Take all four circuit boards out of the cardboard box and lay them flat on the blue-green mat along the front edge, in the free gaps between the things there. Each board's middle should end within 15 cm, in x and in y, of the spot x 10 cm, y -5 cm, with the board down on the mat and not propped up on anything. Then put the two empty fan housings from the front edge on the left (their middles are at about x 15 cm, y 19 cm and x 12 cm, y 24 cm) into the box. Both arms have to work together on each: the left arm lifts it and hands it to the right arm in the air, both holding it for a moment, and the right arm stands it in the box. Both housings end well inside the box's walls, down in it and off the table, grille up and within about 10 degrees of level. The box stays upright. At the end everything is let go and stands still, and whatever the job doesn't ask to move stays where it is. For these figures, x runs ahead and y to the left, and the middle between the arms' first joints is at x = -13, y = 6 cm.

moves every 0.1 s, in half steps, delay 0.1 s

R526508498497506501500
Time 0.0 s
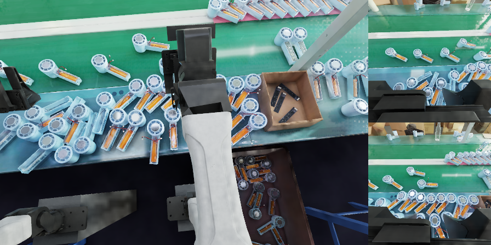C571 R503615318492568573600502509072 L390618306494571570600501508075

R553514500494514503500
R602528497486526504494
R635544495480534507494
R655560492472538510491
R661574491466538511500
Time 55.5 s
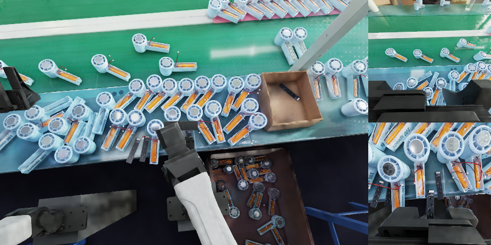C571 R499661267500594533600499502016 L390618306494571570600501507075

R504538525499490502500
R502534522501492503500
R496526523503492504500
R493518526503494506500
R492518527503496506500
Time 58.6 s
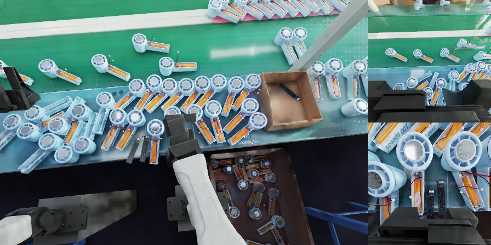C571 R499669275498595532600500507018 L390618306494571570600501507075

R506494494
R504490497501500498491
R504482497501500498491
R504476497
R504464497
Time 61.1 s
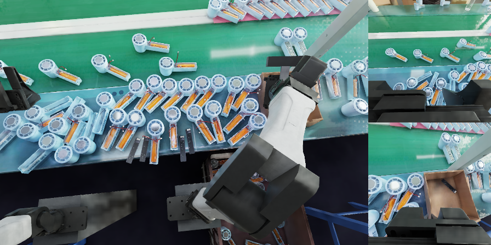C571 R578647318524581553597480487007 L390618306494571570600501507075

R667470616529502477500
R649484603526502478495
R631498589524504481495
R589540563517502486500
R559574546512500491500
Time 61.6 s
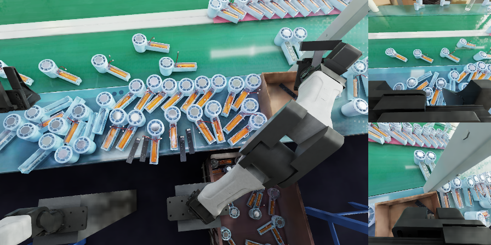C571 R607649336535570563594471480000 L390618306494571570600501507075

R529578530508498493500
R518574521507498495500
R509544512506498497500
R511518513506500494500
R512500511506500494500
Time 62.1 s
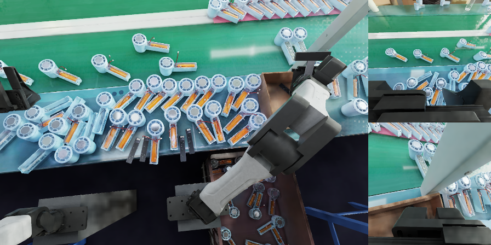C571 R611663340535568564593471479000 L390618306494571570600501507075

R510498510505500496500
R506502506
R503506502
R503506502
R502508501
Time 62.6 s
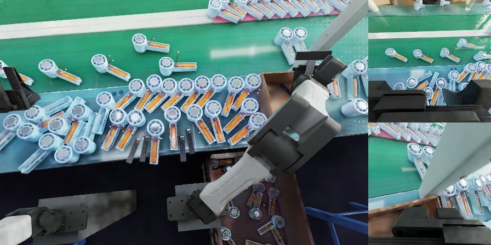C571 R612662341537565566593469479000 L390618306494571570600501507075

R500508500
R500504500
hold
hold
hold
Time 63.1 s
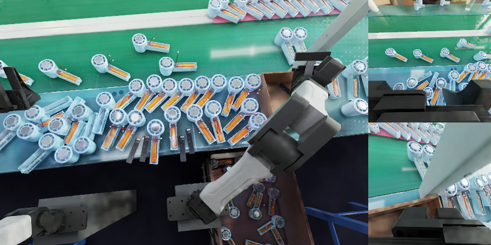C571 R612663341537566566593469479000 L390618306494571570600501507075

R502510501
R501524503
R501534503
R500542500
R497532498
R497518498
R486516488
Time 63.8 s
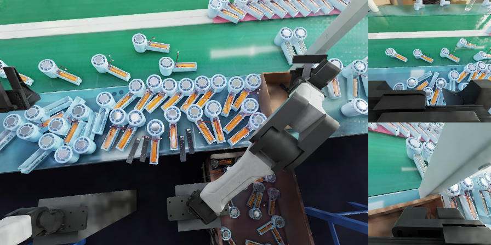C571 R613667342537565566593469479000 L390618306494571570600501507075

R478516478
R466516470
R458516461494500506500
R460518462491500509500
R456516460489502512500
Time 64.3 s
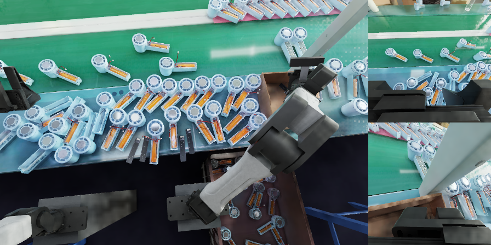C571 R612667341540560569591465478000 L390618306494571570600501507075

R456518460489502512500
R453518458488502514500
R455518461488502514500
R459516463488502514500
R457516462488502514500
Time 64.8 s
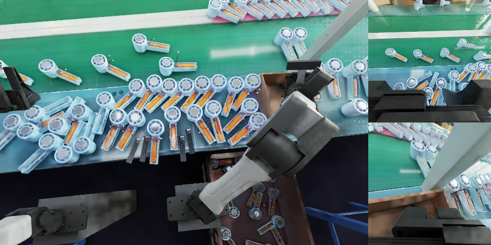C571 R610667338540559570591465478000 L390618306494571570600501507075

R455516461488502514500
R453516460488502514500
R458516465488502514500
R464516471488502514500
R466516474489502512500
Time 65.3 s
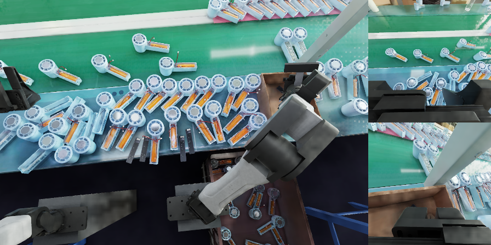C571 R608667336540560570591465478000 L390618306494571570600501507075

R468516475489502512500
R468516475489502512500
R468516475489502512500
R471516477489502512500
R477516480489502512500
R482516483492502510500
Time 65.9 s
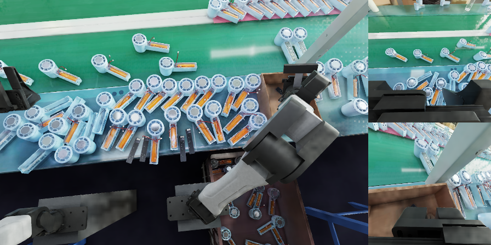C571 R606667334539561569592466478000 L390618306494571570600501507075

R487516486493502508500
R490514490494502506500
R492514493495502504500
R495514493495502504500
R495514493
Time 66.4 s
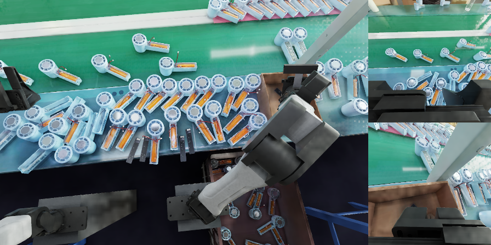C571 R605667333538563568592468478000 L390618306494571570600501507075

R494514494
R494514494
R499492497
R502472501
R501460498491490504507
R503452499488480505507
R499450497482458504515
R495448497478440506513
R500448496476420507519
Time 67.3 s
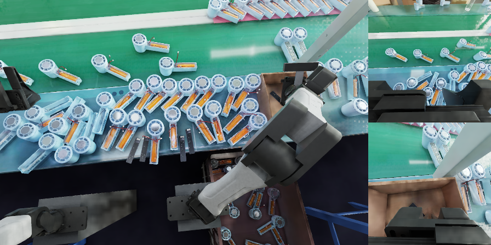C571 R600666329525576560597476490012 L390618306494571570600501507075

R505456496474408506511
R498474492472404510518
R483490486470406513508
R482494488478422511511
R489492491487436507500
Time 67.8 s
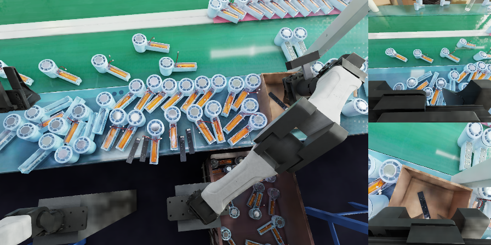C571 R598660325489590542591493540038 L390618306494571570600501507075

R499490502500456500500
R516488520510472494500
R528490532517482489500
R541490546523488483500
R547492551527490481500
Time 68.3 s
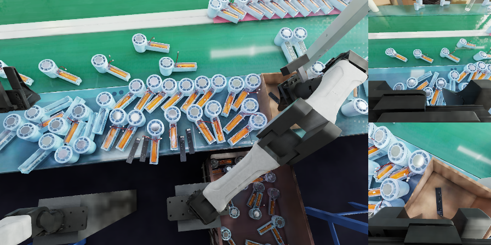C571 R591660318471592526581510557040 L390618306494571570600501507075

R551492553527492481500
R549492552525494480500
R547494547522496480500
R540496536518498485500
R534498530514500487500
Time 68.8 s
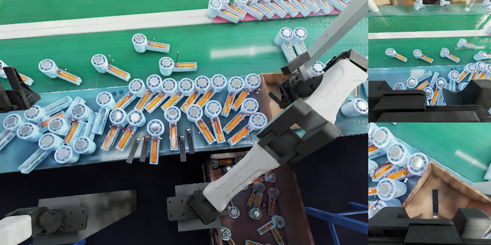C571 R594659321473591530579504561040 L390618306494571570600501507075

R527498522510502490500
R520500513507502492500
R512500507503502495500
R504502500
hold
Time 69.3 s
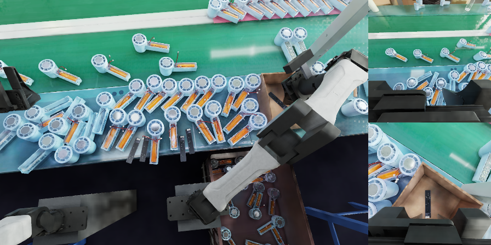C571 R598659325478591535579495561040 L390618306494571570600501507075

R497502494
R495502493
R495502493
R495504493
R495502493
R495502493
R497498496
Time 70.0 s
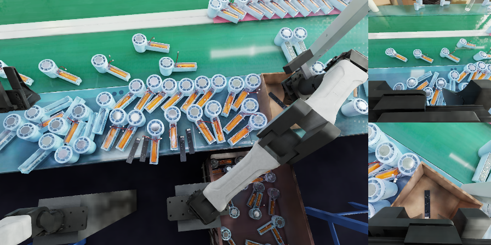C571 R598659325478591536579495561040 L390618306494571570600501507075

R499496497
R499496497
R499496497
R496512495496496503500
R495524493495494504500
R493530492494492506500
R495538493494492506500
R495542493495494504500
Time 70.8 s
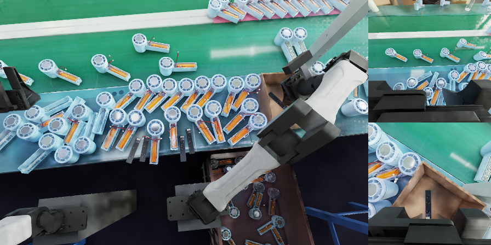C571 R597661324476591534579497562040 L390618306494571570600501507075

R496538495496494503500
R499530497
R506522506
R510524508502496497500
R510530508502496497500
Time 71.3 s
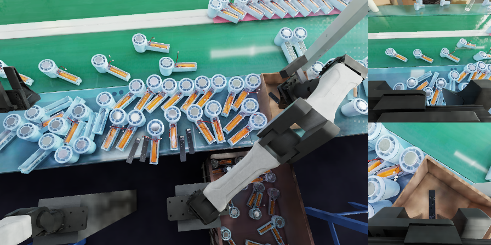C571 R595665323473591531578502562040 L390618306494571570600501507075

R510532508502496497500
R508530507502496497500
R510524508502496497500
R510518508503496495500
R510516508503496495500
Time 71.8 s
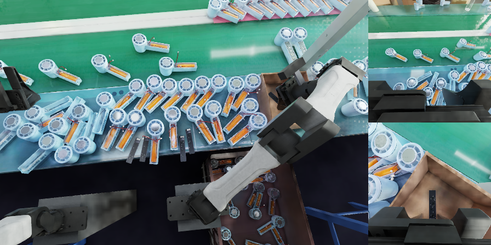C571 R595667322473591531578502562040 L390618306494571570600501507075

R510514508502496497500
R510510508502496497500
R510510508502496497500
R510510508502496497500
R508510507
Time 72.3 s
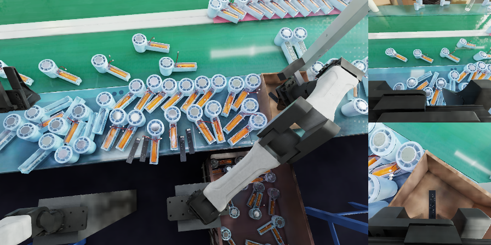C571 R595668323473591531578502563040 L390618306494571570600501507075

R508510507
R508510507502498497495
R508510507502498497495
R508508507502498497491
R503508504500500500491
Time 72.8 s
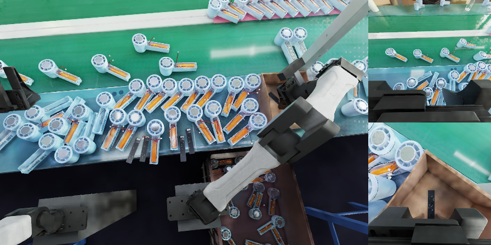C571 R596668323474591532577500564033 L390618306494571570600501507075

R503508504500500500495
R502508501500500500491
R500508500500500500491
R497508498499500502491
R502508501500500500492
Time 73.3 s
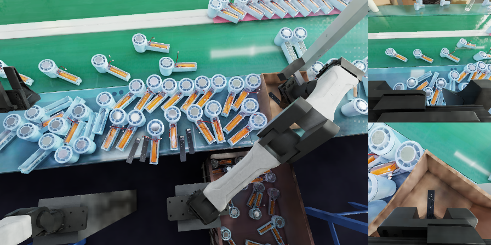C571 R596668323474591531577500564018 L390618306494571570600501507075

R503508502501500498495
R503508502501500498495
R503508502501500498495
R503508502501500498505
R503508502
R503508502
R503508502
R503508502
R503508504
R503508502
R500482500504500497500 L504514480503506499500
R497456496506500494500 L510530457505512498500
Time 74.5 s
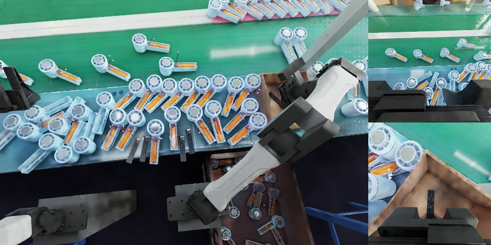C571 R596668323474591531577500564017 L390618306494571570600501507075

R493406492510500490500 L521556418510526499500
R489356487515500485500 L526566395517536498500
R466322474518504485500 L532572381524546497500
R445300463519508483500 L537576379529552498500
R400334437515516490500 L540580392528550499500
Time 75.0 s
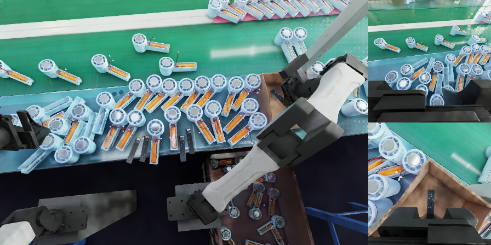C571 R595658322478591535576494564017 L393633284506569572600498493075

R368382429509522496500 L540586403523548499500
R341434419503528502500 L536580431514538499500
R332460427503532504500 L534576448504530497500
R330466431503534502500 L530548471499524497500
R336462429506538501500 L523528483497516496500
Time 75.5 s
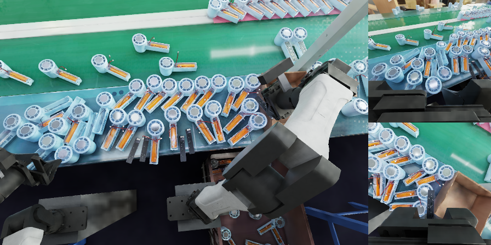C571 R568646305482591537583494556017 L396648268519558579597501476075

R341460428507540499500 L515512490499510497500
R340466422505540503500 L509510491498506499500
R337474419504542505500 L507512492
R334482412502544508500 L507514492497504498500
R333488405499546511500 L507512492
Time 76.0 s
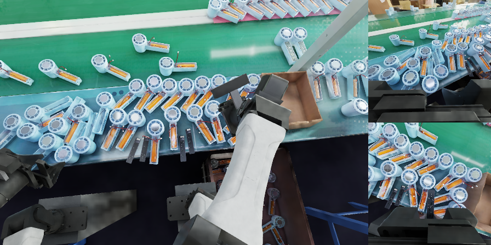C571 R535643292489591540590492543017 L398649268523557579596501471075

R336494400498548512500 L504508493
R339500395495552513500 L502504497
R343506383490556515500
R364520383488560514500
R389532390487564511500
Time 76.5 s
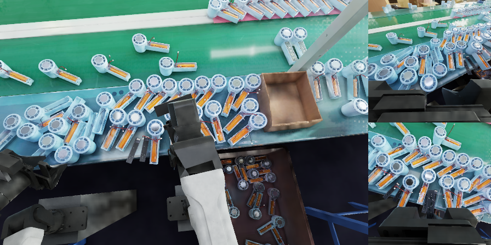C571 R498642278488589543594496535017 L398650267525558578595500470075

R436566418490562506500
R470592447492558502500
R501594478496548503500
R503576495502532505500
R493534505508520511500
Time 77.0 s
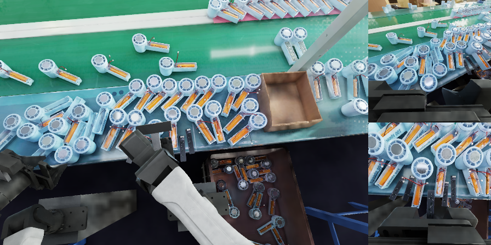C571 R486658265500593537599495513017 L398650267525558578595500470075

R489508508509512512500
R492496502508508511500
R498496495503506506500
R504498489502506505500
R508498486500506504500
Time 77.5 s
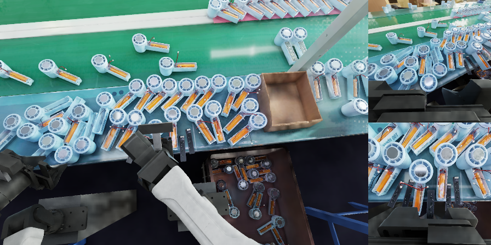C571 R484661268498591541600498509017 L398650267525558578595500470075

R508498486
R506496490
R506500490
R509504489
R509504489
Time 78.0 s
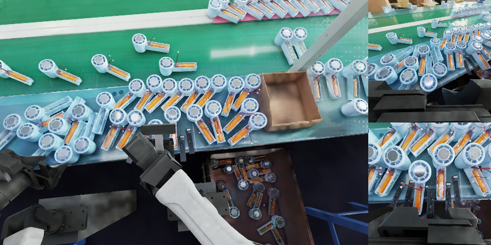C571 R484660267497590542600501506017 L398650267525558578595500470075

R505502491
R503500495
hold
hold
hold
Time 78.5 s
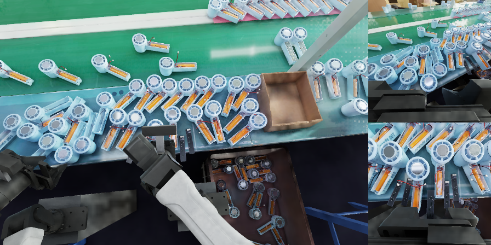C571 R485660266498591541600499506017 L398650267525558578595500470075

hold
R496516507 L502512513
R493528512 L505522524
R492528514 L503520524
R485522526 L497516530
R481514538504498505500 L490510534503492502500
R483514543505498507500 L490510534503492502500
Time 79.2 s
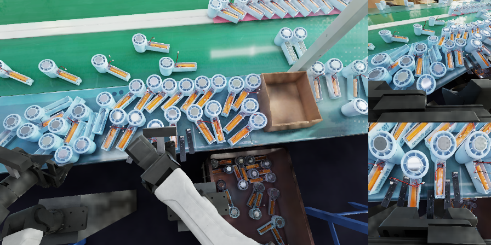C571 R486665266500592539600497506017 L401655268528559576594499467075

R482510536505498507500 L489506528503492502500
R483508530505496507500 L490502526505492503500
R485510526503496506500 L492502527505492503500
R488514525 L495506525503494502500
R488516525 L495508525502494501500
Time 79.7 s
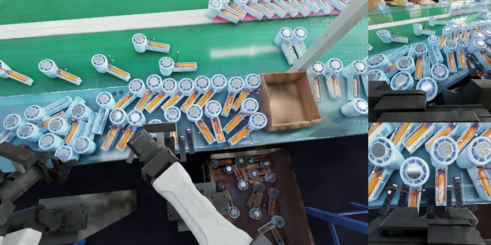C571 R485666270500591541600497506017 L401657272528558576594499466075

R486514524 L494506524502492501500
R488508521502498505500 L491502520503492502500
R488506518502498505500 L491498516503492502500
R490504515502498505500 L490496513503494502500
R490504513 L491496511502494501500
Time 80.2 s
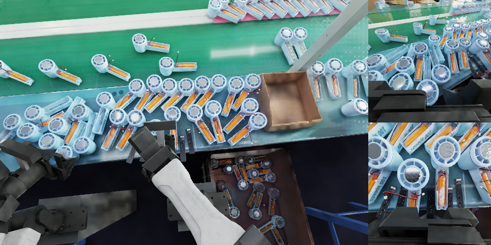C571 R485668272500591540600497506017 L402659273527559576594499467075

R490502513 L492496510
R490502513 L493498508
R492502510 L493496508
R493502508 L496496507
R495500504 L498498503
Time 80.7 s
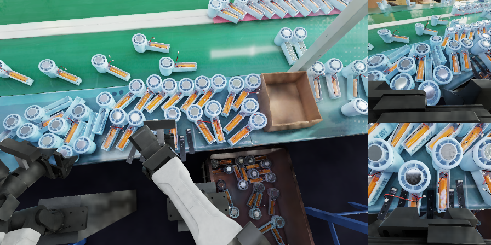C571 R484668273498591541600499506017 L401659274526558577595499469075

L501496503
hold
hold
hold
hold
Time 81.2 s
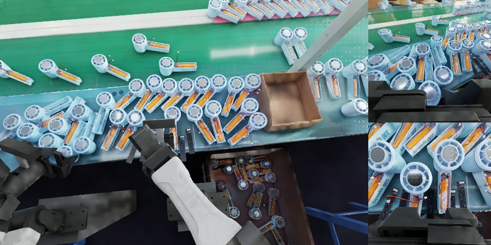C571 R484668273497591541600500507017 L401659275525558577595499470075

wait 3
R501500498500500500514 L500498500502500501466
R501500498500500500505 L500498500502500501466
L500498500502500501480
R501500498500500500493 L500500500500500500485
L500500500500500500485
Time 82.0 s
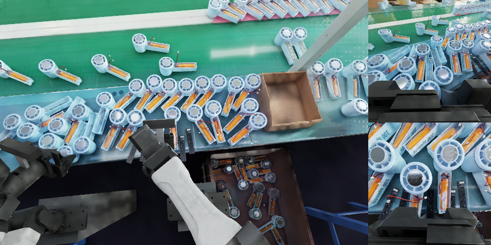C571 R484668273497591541600500507019 L401659275525558577595499470056

L500500500500500500485
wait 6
R497496501 L500482500
R497492501 L500462500
R497484501 L500426500
R497478501 L500396500
R496466503 L505388498498504499490
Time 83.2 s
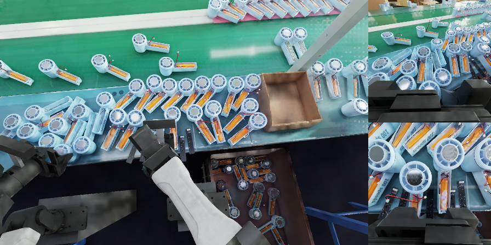C571 R484668273498591541600500507020 L400652276525558578595500470056

R494456503 L513396493494508499490
R491432509 L532428495489522499490
R492418507 L550462496487534499490
R494390510503488502506 L575494505487554499490
R500372509503476502506 L595506514491568500490
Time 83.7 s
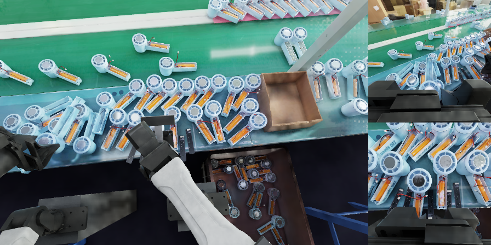C571 R483659274497591542600500507021 L404633279531557576592502461056

R508376518506448506513 L610506524496582500490
R512390523510424508510 L618496536504590497490
R516416525511402509516 L620484548514594496490
R507430524513386510510 L623476555520596493490
R498436529517376514517 L625474556522598489490
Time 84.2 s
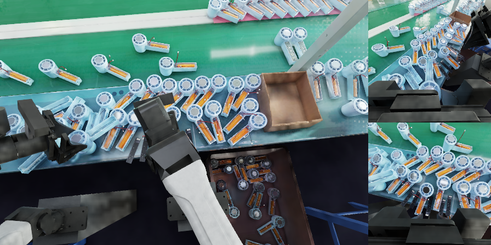C571 R486639281477587544593505537042 L425639283562565543562493422056

R490438531521370516510 L624476553520598488490
R483444531522368519517 L611480543516590488490
R478448531522368522509 L598486525510582490490
R466458524522384522513 L572492506506566490490
R456466517521398521505 L552496492500552491490
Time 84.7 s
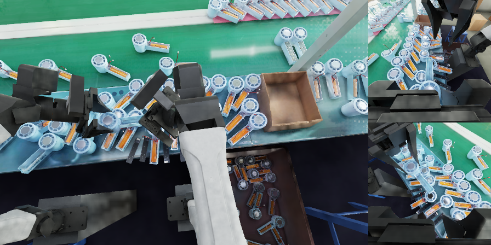C571 R487630290444580524547506588067 L447637296578561509513499401056

R443482505516426516506 L528498483498534492490
R439494503511450513500 L515496481497522494490
R454496500507470508500 L509494480497514494490
R470494501504482505500 L509492484497510494490
R484494507503492504500 L510492490498508492490
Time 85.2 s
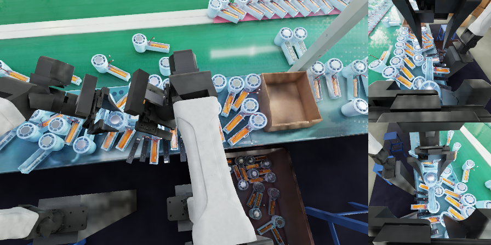C571 R480628291433574506511502599072 L450637295579561497497500400056

R489494508502494501500 L509492491498506492490
R489496508 L508494493497506494490
R491496509 L505496496497504496490
R491494509
R494492506
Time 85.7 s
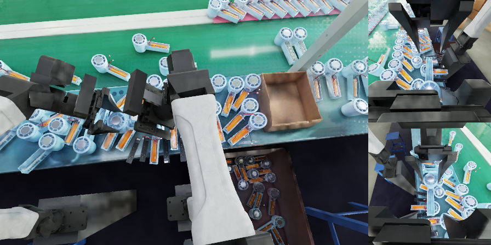C571 R479628292432573504508502600072 L452636294581558494494499400056

R496494503
hold
hold
hold
R493520501
R485538498
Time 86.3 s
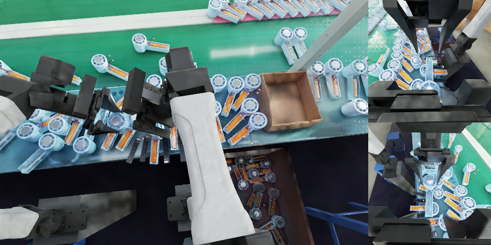C571 R478628292432573504507501600072 L452636294581558494493499400056

R487540499
R487548499
R485542506500506500500
R484544507502506501500
R490538506500506500500
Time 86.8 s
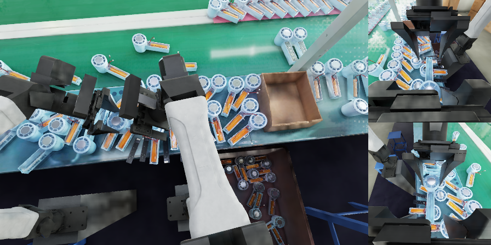C571 R475633291431573502505501600072 L452636294581558494493499400056

R492532507501508498500
R492528507501506498500
R493532505501506498500
R495532504499506497500
R496534503497508496500
